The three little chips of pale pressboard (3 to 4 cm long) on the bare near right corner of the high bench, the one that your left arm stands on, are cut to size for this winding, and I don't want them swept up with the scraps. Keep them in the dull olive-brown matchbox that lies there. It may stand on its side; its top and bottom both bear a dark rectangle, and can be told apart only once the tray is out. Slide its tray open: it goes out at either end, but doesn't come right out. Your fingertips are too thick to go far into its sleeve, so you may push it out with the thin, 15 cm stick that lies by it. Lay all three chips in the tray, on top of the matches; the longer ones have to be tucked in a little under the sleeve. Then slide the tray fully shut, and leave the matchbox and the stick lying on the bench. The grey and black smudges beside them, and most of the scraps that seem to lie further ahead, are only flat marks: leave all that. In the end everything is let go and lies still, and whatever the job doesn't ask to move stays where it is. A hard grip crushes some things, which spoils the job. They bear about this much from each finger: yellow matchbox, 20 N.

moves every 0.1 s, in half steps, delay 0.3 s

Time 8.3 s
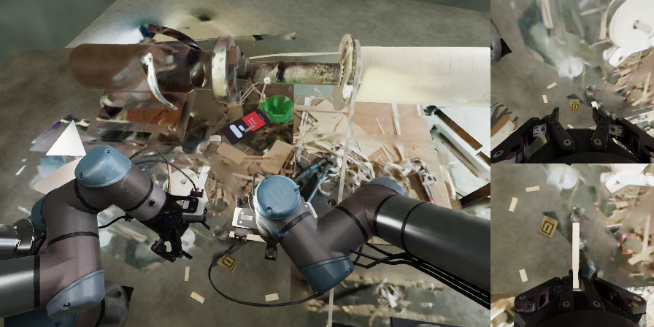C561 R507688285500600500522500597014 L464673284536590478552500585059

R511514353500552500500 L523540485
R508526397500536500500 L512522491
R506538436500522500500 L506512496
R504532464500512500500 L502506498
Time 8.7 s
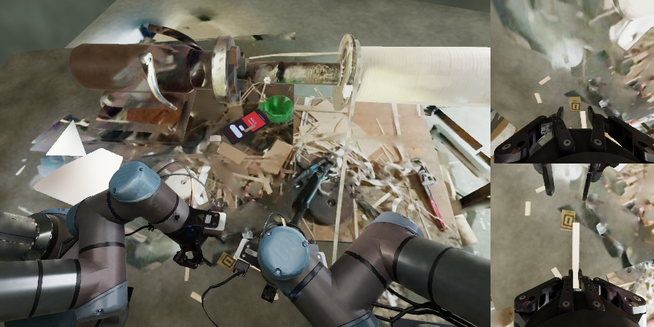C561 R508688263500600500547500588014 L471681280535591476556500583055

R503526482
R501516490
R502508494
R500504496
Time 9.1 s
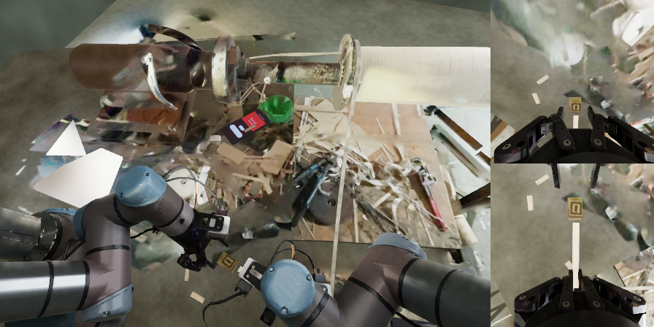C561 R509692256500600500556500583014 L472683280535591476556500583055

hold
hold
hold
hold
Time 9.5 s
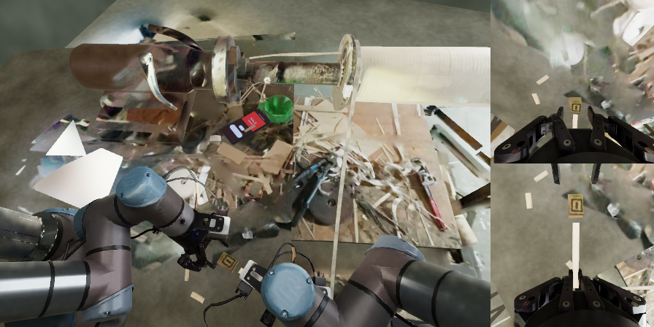C561 R509693255500600500556500583014 L472683280534591476556500583055

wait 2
L508516496
L515532491500498498500
L521544489
L523552487
L521552487
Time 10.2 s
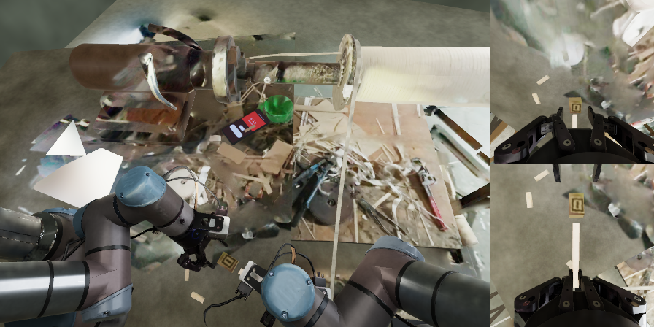C561 R509693255500600500556500583014 L472683280535591476556500583055

L519550487
L513538489
L510526491
L506514494500498502478
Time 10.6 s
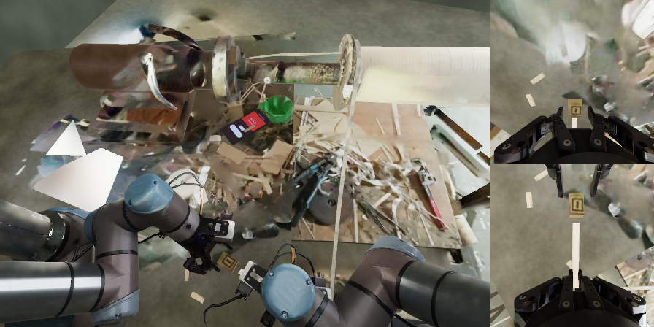C561 R509693255500600500556500583014 L475689278536591477555500583055

L502506496500498502478
L500502498500498502478
hold
L500500500500500500491
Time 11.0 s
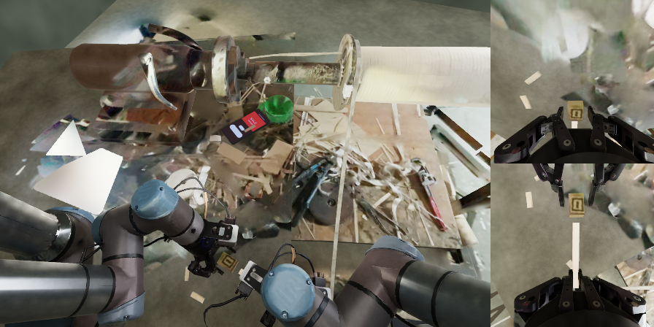C561 R509693255500600500556500583014 L476692277535591477555500584055

hold
hold
R494500504
R489500511
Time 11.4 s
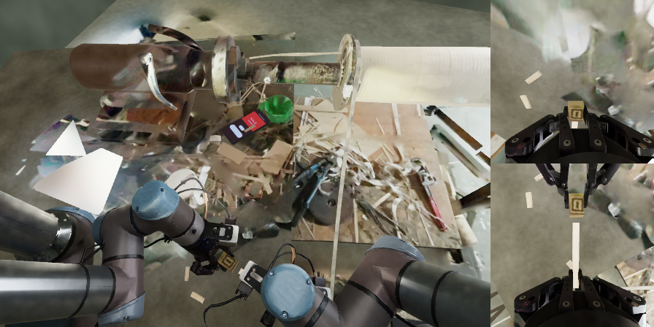C561 R509693255500600500556500583014 L476692277535591477554500584033

R483500515
R479502517
R475502518
R473502520
R471502518
R469500520
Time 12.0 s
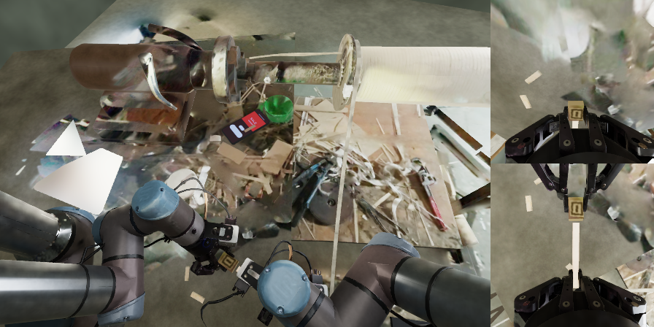C561 R506693257500600500556500583014 L476692277535591477555500584033

R469500520
R469500520
R469500518
R469502518
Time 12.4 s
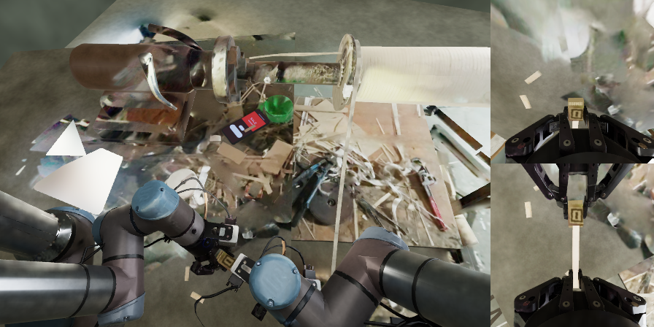C561 R503693260500600500556500583014 L476692277535591477555500584033

R477502513
R485502509
R492502504
R496502502
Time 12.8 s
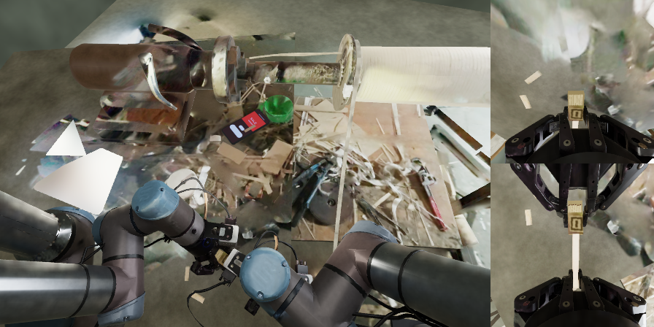C561 R499693262500600500556500583014 L476692277535591477555500584033

hold
hold
hold
hold
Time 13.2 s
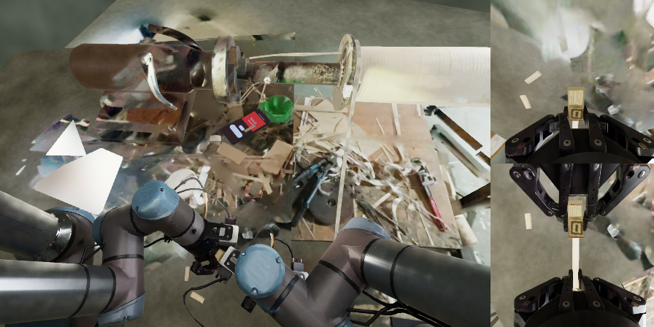C561 R498693263500600500556500583014 L476692277535591477554500584033

hold
R514498491
R525498482
R539498474
R550500469
R552500467 L500500500500500500518
R552500467 L500500500500502500518
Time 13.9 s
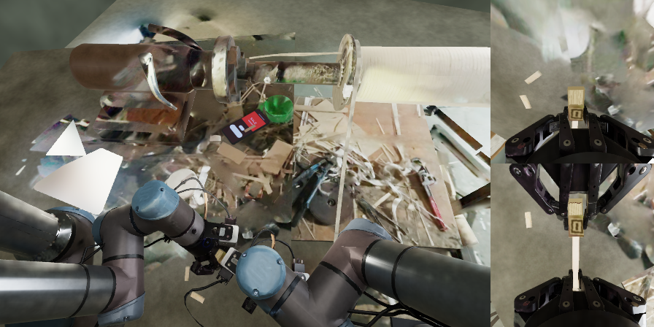C561 R500693261500600500556500583014 L476692277535591477554500584033

R543480475 L500500500500500500518
R531460486 L500500500500500500518
R522462493 L492480504500500500505
R512470497 L486462509
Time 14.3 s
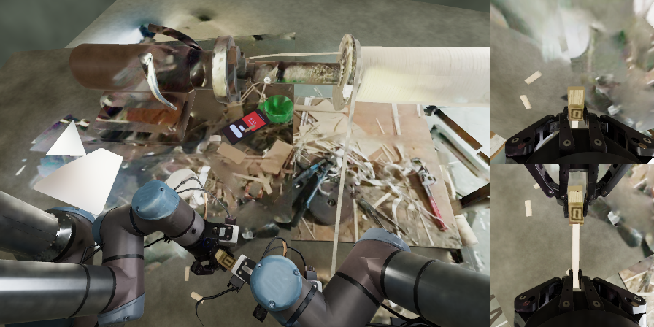C561 R506693257500600500556500583014 L476692277535591477555500584046

R506482500 L473440518
R502490502 L461424526500498500500
R497492544500494500500 L433414548502490506500
R493492587500488500500 L406408568505482510500
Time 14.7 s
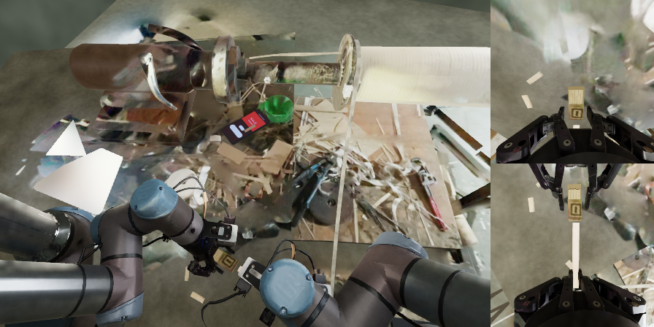C561 R509689256500600500556500583014 L475690278535591477555500584051

R488494629500484500500 L381406585505474514500
R485498659500480500500 L364406598507470518500
R484500675500478500500 L352404605507466520500
R485502683500478500500 L346404607507466520500
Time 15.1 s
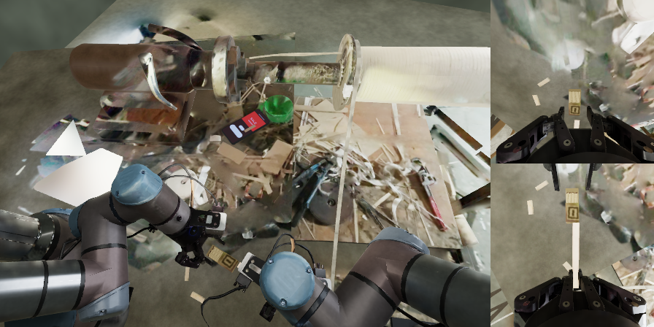C561 R508688262500600500553500584014 L467680284534592479551501586051

R486512665500480500500 L342404610507464520500
R489522645500484500500 L340404610507464520500
R492532601500488500500 L340404610507464520500
R494538564500492502500 L340404610507464522500
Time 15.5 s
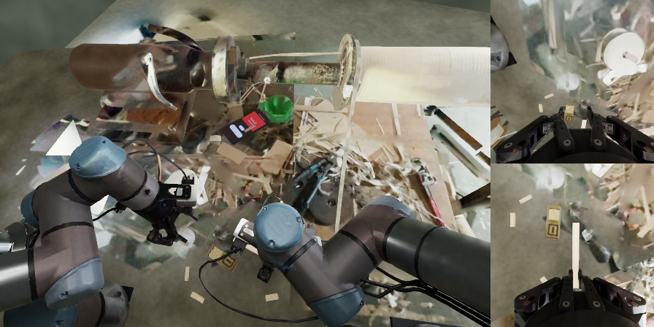C561 R506687283500600500546500589014 L450668297529595487538502592051

R496536536 L354412601507468520500
R497530518 L367420590507470518500
R498520508 L404442564505480512500
R500514504 L436462542502486508500
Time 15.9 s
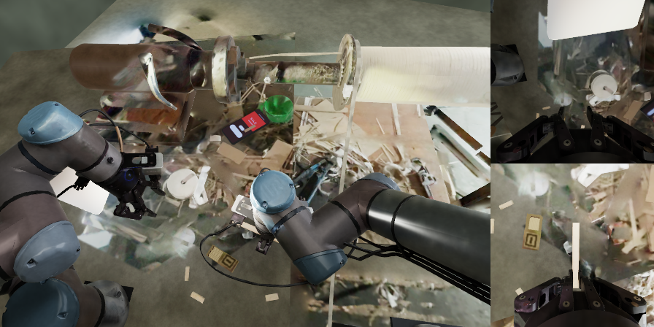C561 R505691294500600500541500591014 L431657311522597493524501597051

R500508500500500500508 L463480524502492504500
R500506500500502500508 L483490513
R500504500500502500508 L492496506
R500504500500502500508 L496498502
